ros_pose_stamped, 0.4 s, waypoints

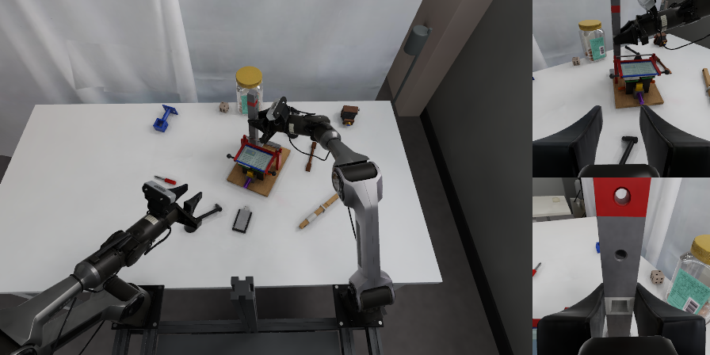R 537 -10 150, 39 88 -28, 92 -40 0, 24. L 246 149 197, 79 -48 -38, -52 -86 0, 39. Camera -142 -38 951, 50 -1 -87, -1 -100 1
right_pose: {position: {x: 0.5370, y: -0.0104, z: 0.1500}, orientation: {x: -0.670, y: -0.437, z: -0.502, w: 0.328}}
right_gripper: {position: 0.0240}
left_pose: {position: {x: 0.2461, y: 0.1492, z: 0.1968}, orientation: {x: 0.799, y: -0.223, z: 0.537, w: 0.150}}
left_gripper: {position: 0.0392}

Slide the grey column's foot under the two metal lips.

right_pose: {position: {x: 0.5317, y: -0.0218, z: 0.1539}, orientation: {x: -0.669, y: -0.434, z: -0.507, w: 0.327}}
right_gripper: {position: 0.0000}
left_pose: {position: {x: 0.2461, y: 0.1492, z: 0.1968}, orientation: {x: 0.799, y: -0.223, z: 0.537, w: 0.151}}
left_gripper: {position: 0.0397}
